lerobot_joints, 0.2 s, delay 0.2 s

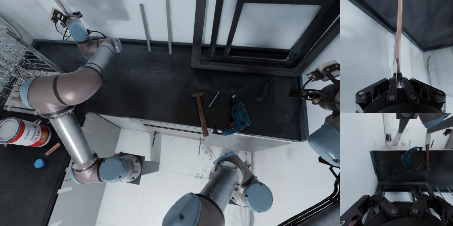R joints 45 -126 110 -95 -71 -40, 379 -385 429, 49 -2 -87, 1 100 -1, 87. L joints 104 -48 75 -186 -60 -12, 797 792 318, 67 68 -31, -72 70 -3, 12. Camera 76 -4 967, 29 14 -95, 17 -98 -9
{"right_j1.pos": 44.8, "right_j2.pos": -125.9, "right_j3.pos": 109.9, "right_j4.pos": -95.5, "right_j5.pos": -70.7, "right_j6.pos": -40.4, "right_grip.pos": 99, "left_j1.pos": 104.0, "left_j2.pos": -47.7, "left_j3.pos": 74.8, "left_j4.pos": -186.1, "left_j5.pos": -60.3, "left_j6.pos": -11.7, "left_grip.pos": 14}

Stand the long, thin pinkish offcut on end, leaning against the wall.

{"right_j1.pos": 44.8, "right_j2.pos": -125.9, "right_j3.pos": 109.9, "right_j4.pos": -95.5, "right_j5.pos": -70.7, "right_j6.pos": -40.4, "right_grip.pos": 100, "left_j1.pos": 106.7, "left_j2.pos": -35.7, "left_j3.pos": 60.8, "left_j4.pos": -192.9, "left_j5.pos": -62.0, "left_j6.pos": -5.0, "left_grip.pos": 0}
